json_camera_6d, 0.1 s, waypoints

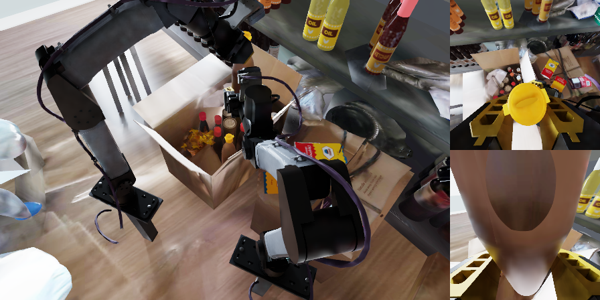R 49 -169 764, -14 -70 70, 99 -13 7, 60. L 42 -238 657, 59 11 80, 53 70 -48, 29. Camera 1094, 0 -58 -82
{"right": {"position": [0.049, -0.169, 0.764], "rotation": [-0.037, -0.699, -0.714, 0.989, -0.127, 0.074], "gripper": 0.060}, "left": {"position": [0.042, -0.238, 0.657], "rotation": [0.608, -0.709, -0.357, 0.529, 0.697, -0.483], "gripper": 0.029}}

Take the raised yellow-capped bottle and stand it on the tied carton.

{"right": {"position": [0.049, -0.175, 0.756], "rotation": [-0.027, -0.679, -0.734, 0.989, -0.124, 0.078], "gripper": 0.020}, "left": {"position": [0.043, -0.233, 0.661], "rotation": [0.618, -0.707, -0.343, 0.522, 0.696, -0.494], "gripper": 0.056}}
